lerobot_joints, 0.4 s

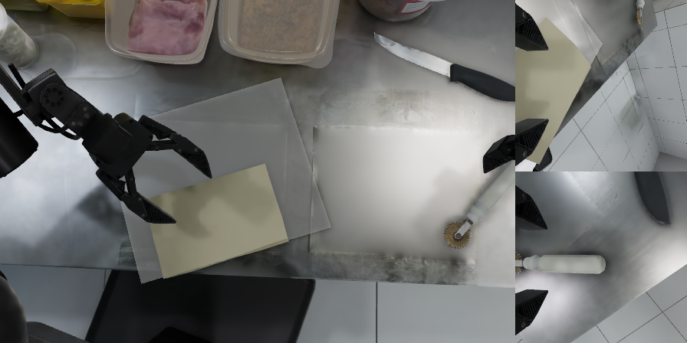R joints -49 -51 48 -49 -124 77 -53, 380 -433 78, -16 6 -99, -35 -93 0, 70. L joints 9 28 -25 -105 -18 -2 -74, 195 1 74, -24 -77 -60, -95 30 0, 80. Camera 185 -144 855, 10 8 -99, 35 -94 -4
{"right_j1.pos": -48.9, "right_j2.pos": -51.1, "right_j3.pos": 48.1, "right_j4.pos": -48.8, "right_j5.pos": -124.3, "right_j6.pos": 77.2, "right_j7.pos": -53.3, "right_grip.pos": 68, "left_j1.pos": 9.4, "left_j2.pos": 27.8, "left_j3.pos": -24.7, "left_j4.pos": -104.9, "left_j5.pos": -17.6, "left_j6.pos": -1.7, "left_j7.pos": -74.2, "left_grip.pos": 78}

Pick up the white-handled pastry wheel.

{"right_j1.pos": -50.3, "right_j2.pos": -49.3, "right_j3.pos": 49.1, "right_j4.pos": -45.1, "right_j5.pos": -118.1, "right_j6.pos": 77.5, "right_j7.pos": -47.3, "right_grip.pos": 59, "left_j1.pos": 9.2, "left_j2.pos": 27.7, "left_j3.pos": -24.8, "left_j4.pos": -104.7, "left_j5.pos": -17.6, "left_j6.pos": -1.8, "left_j7.pos": -74.0, "left_grip.pos": 77}
